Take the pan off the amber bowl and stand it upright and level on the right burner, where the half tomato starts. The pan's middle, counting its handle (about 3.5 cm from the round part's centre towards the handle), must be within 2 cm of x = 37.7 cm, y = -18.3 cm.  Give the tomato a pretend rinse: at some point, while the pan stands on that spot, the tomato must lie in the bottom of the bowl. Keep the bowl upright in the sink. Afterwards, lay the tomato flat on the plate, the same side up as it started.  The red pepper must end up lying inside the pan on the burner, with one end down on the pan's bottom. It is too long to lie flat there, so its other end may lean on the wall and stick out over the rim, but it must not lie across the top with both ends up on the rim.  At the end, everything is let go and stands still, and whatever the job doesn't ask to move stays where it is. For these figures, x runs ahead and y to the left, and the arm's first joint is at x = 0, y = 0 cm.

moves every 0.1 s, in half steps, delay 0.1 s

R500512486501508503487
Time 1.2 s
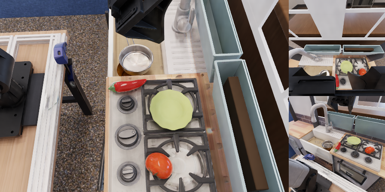C563 R502573321574567507508501400073

R499522473503514507487
R498542450504526512495
R496560435505536518508
R495562446504530519500
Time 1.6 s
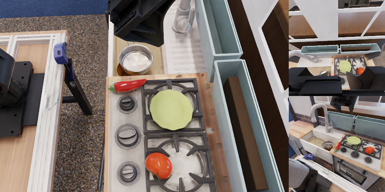C563 R502574317574567503501503400062

R492574444504532522500
R490578440506534523500
R489570444505532521500
R490572440504534522500
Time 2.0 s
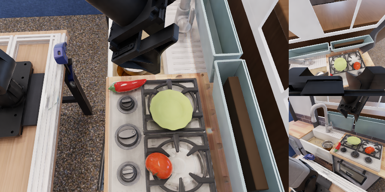C563 R502581308569572493485505401060

R491574438504536522500
R491566446505532521500
R490572440505534521500
R487576438507536522500
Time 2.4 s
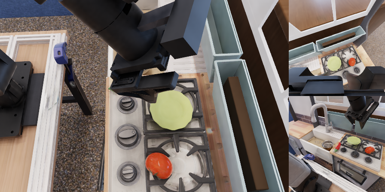C563 R502588299561578484469505405060

R487568448505532521500
R487570445505534521500
R487568448505532521500
R487562448505532518500
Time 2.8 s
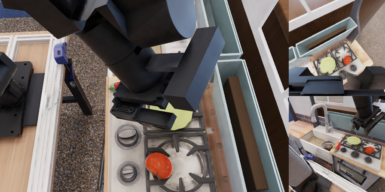C563 R501596291551583477454504411060

R488556451503530517500
R491542460503524514500
R495534468502520511500
R497528472502518508500
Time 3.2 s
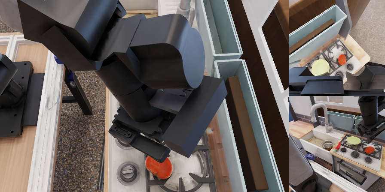C563 R500603284542587473443502418060

R497522476500516507500
R496520478500514507500
R498520477500512507500
R497520476500512507500
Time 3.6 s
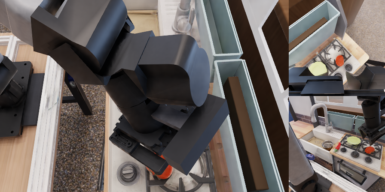C563 R500606281538588471437501422060

R496522478500512507500
R494518484501510506500
R496514488501508506500
R498510492501506503500
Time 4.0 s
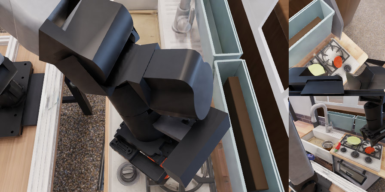C563 R500608279535589470435500424060

R497510493499504504500
R496512495499504504500
R496512495499504504500
R496510495
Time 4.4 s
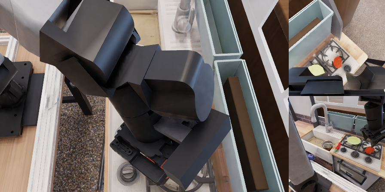C563 R500608278535589470434500425060

R497506498
R497502498
hold
hold
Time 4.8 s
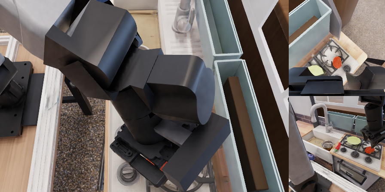C563 R499609278533589469433499426060

hold
R507518493502496501500
R517534485502494501500
R525552478502490501500
R531560480501488498500
R527552489501488496500
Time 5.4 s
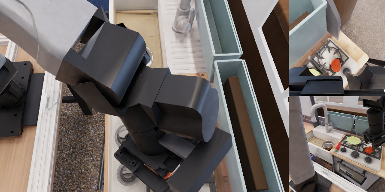C563 R500613275531590469433498426060

R518544498501488496500
R507536504502490497500
R502532508501492498500
R500524507503494499500
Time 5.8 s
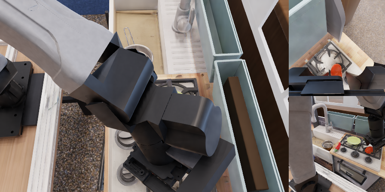C563 R504619273533589469435498424060

R497518508503494499500
R497514508502494501500
R496514509503494502500
R493514510503494502500
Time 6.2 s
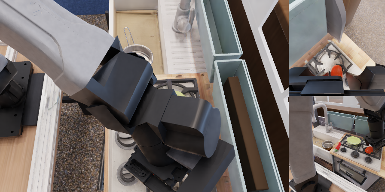C563 R504621273535589469435499424060

R493514510503494502500
R493512510503496502500
R494508508
R499504504502498501465
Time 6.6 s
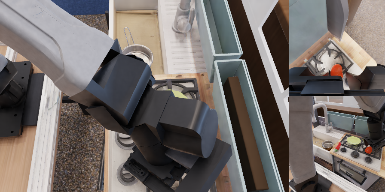C563 R504622273534589471436499423060

R501502503500498500465
R499502502500498500478
R499500502500500500490
R499500502500500500490
